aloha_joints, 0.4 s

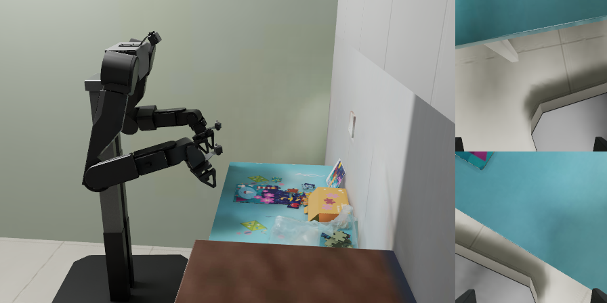R joints 11 19 5 -117 -21 11 74, 417 -200 141, 45 21 -87, 42 -91 -1, 62. L joints -15 -21 0 113 21 -9 -71, 402 252 108, 41 -13 -90, -30 -95 0, 70. Torso joints 20. Base. Camera 465 -1710 811, 1 94 -34, 100 -1 0
[-0.264, -0.361, -0.004, 1.977, 0.365, -0.161, -1.247, 0.70, 0.199, 0.327, 0.085, -2.048, -0.365, 0.196, 1.289, 0.62, 0.020, 0.000, 0.000, 0.000]

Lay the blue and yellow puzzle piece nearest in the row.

[-0.264, -0.361, -0.004, 1.977, 0.365, -0.161, -1.247, 0.69, 0.199, 0.327, 0.085, -2.048, -0.365, 0.196, 1.289, 0.62, 0.020, 0.019, -0.007, 0.004]
